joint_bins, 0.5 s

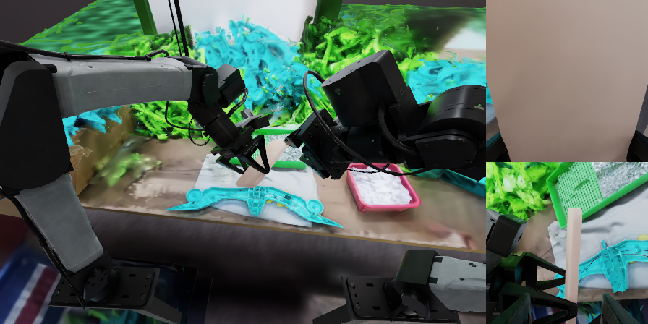R joints 53 60 58 -43 13 81, 211 -89 236, 59 42 -69, -31 -67 -67, 48. L joints -38 105 83 -60 43 -5, 221 -5 154, -33 -61 -72, -45 -57 69, 78. Camera -96 2 553, 64 3 -76, 4 -100 -1

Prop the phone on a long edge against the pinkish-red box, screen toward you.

128 129 127 129 128 129 125 128 129 128 128 128 129 172
